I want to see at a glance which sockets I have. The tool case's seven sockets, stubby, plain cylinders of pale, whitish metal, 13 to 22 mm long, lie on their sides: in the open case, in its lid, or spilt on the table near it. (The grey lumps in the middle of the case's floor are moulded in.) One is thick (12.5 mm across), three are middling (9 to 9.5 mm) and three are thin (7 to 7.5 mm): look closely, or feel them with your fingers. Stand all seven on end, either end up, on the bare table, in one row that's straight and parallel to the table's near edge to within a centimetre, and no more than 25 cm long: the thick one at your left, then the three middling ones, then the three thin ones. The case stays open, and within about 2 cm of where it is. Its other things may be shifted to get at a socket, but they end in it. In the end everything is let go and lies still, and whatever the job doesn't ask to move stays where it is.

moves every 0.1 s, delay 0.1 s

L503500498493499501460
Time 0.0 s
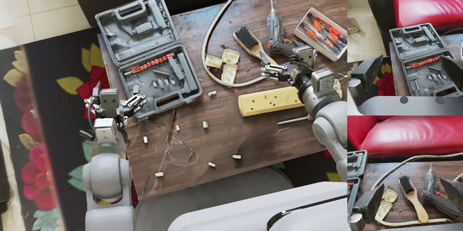C582 R568771343473559576594497535089e628712202 L465771316497557582600499504089e475716166

L506500496485499503460
L517494498485499501460e396488533
L523493496486499499460
L529505479480499501469e363465566
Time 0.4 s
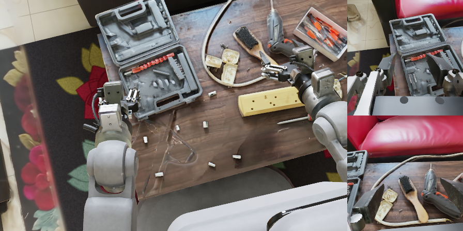C582 R568771343473559576594497535089e628712202 L468770316494568573600500508044e463716173

L537510468476499501481e399472574
L525510470481500502493e434478558
L525507473484501502500e468491545
L529503481488500501500
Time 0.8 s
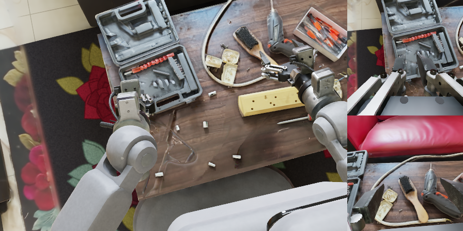C582 R568771343473559576594497535089e628712202 L477772308493583556599501511019e433709191

L532500488491499499500
L532500487492499498500e508511525
L531501485492499498500e511511524
L534502484491499498500
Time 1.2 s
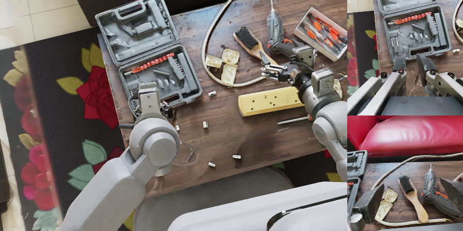C582 R568771343473559576594497535089e628712202 L488774301492590543599502513019e434713203

L535502484491498498500
L534503483492498498500e462467585
L533504482492498499500e440435625
L509503489495500504500e454441600
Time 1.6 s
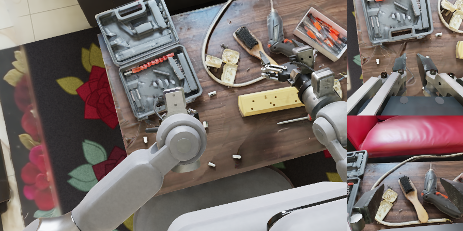C582 R568771343473559576594497535089e628712202 L505774294497595531599497516019e435713218

L509505486494499504500e483454579
L519506485493499502500
L530504485493499500500
L518503491496499500500
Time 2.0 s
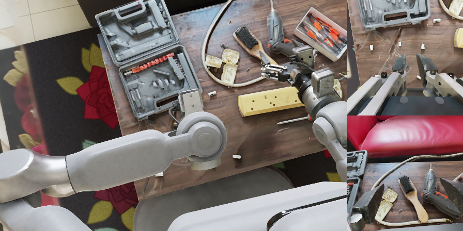C582 R568771343473559576594497535089e628712202 L514776286495598520598501520019e428696251

L517503491496499500500
L525505484493497499500e519493529
L531505483493498498500e524495531
L529506485493497499500
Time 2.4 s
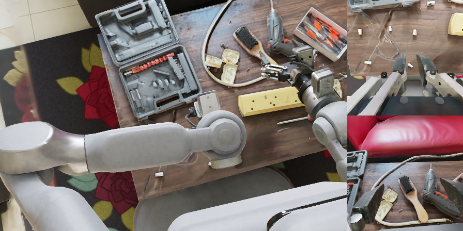C582 R568771343473559576594497535089e628712202 L522777281496599513597501522019e434694261

L529507484492497499500
L527507485493497498500
L527507486493495497500e520499515
L530508483491494497500e522498517
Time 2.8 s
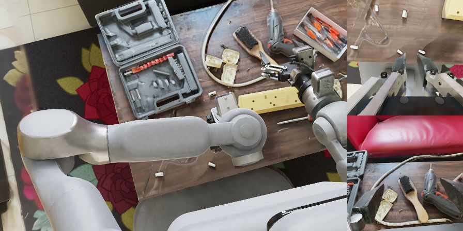C582 R568771343473559576594497535089e628712202 L534780274499600502596501527019e443696267

L518506492495498499500
L514507493495497499500
L517509489492495498500e511498509
L518509491491493496500e509496509
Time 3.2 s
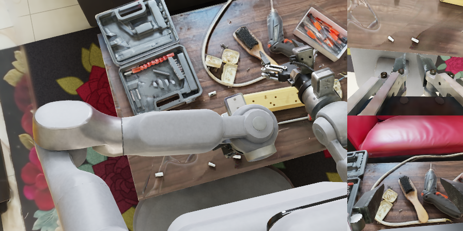C582 R568771343473559576594497535089e628712202 L544782267503599489594500533019e449696271

L508510498493493498500
L502511500493493498500
L501511501493493497500
L499511502494492496500
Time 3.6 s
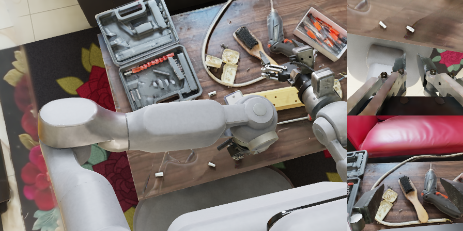C582 R568771343473559576594497535089e628712202 L546785267508598481592501540019e450697271

L499511501494491496500
L499510500494491497500
L500510501494492497500
L500510501494492497500
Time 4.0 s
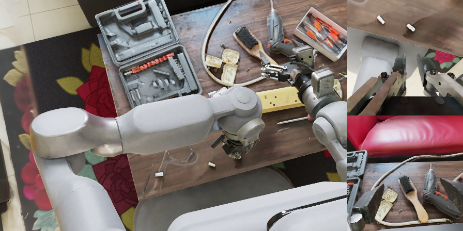C582 R568771343473559576594497535089e628712202 L546789267515595474586500550019e447700266

L499510502495491497500e494516477
L499510501496490497500e494518474
L500509499496490497500
L500509500496491497500
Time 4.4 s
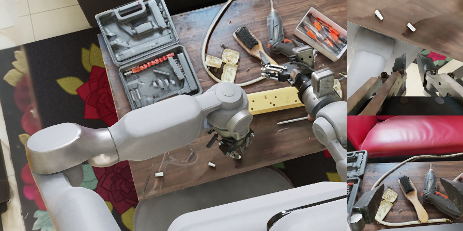C582 R568771343473559576594497535089e628712202 L546793267523593470580500560019e444704259

L500509501497490497500
L499509501497490498500e497515473
L499508500497490498500e499517469
L501508499498489497500
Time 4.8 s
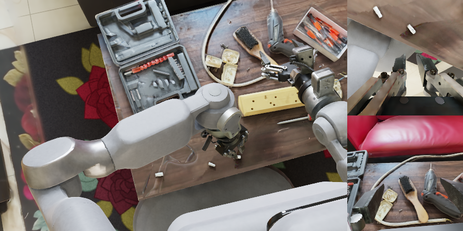C582 R568771343473559576594497535089e628712202 L546796267530591470572500570019e443708252

L499508500499489498500
L499507500499490499500
L501505500499490498500e501512473
L501505499499489499500e502514468
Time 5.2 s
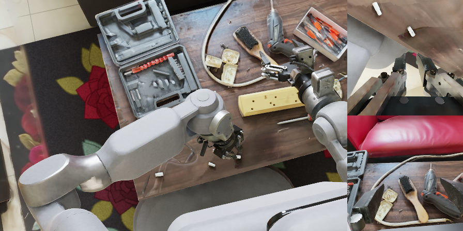C582 R568771343473559576594497535089e628712202 L546799268536589473561499579019e441711243

L501505497498488499500
L501504499499489499500
L499504500500489500500
L500503499500488500500e503509470
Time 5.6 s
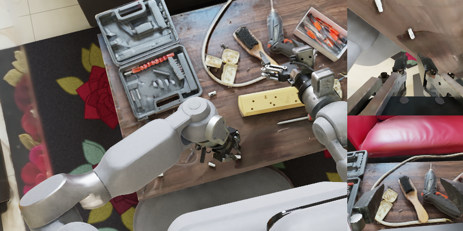C582 R568771343473559576594497535089e628712202 L546802268540589478547500588019e441715233

L501503499500488500500e506511467
L502503498500487501500
L501504499501488501500
L500504499501488501500
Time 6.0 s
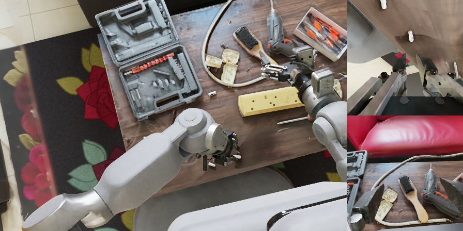C582 R568771343473559576594497535089e628712202 L547803268542590486532500595019e443718223

L499506499500488503500
L500504499500490503500e511507476
L502501500501491501500e512508476
L504499499500494500500
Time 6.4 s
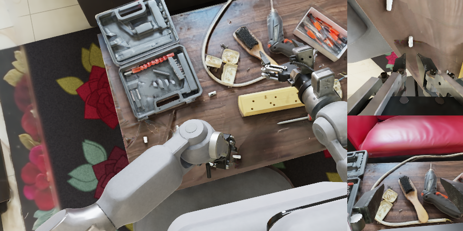C582 R568771343473559576594497535089e628712202 L546806268540591493517500599019e445720216

hold
L501499501
hold
hold
